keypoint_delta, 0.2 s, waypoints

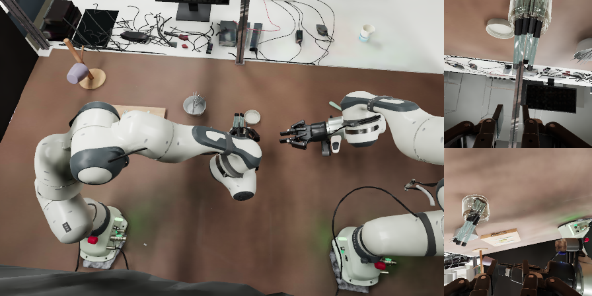R 258 938 492, -89 45 6, -15 -18 -97, 33. L 94 945 549, 5 33 94, -99 10 2, 27. Camera 1168, 1 90 43, 100 -1 0

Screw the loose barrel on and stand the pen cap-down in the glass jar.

done
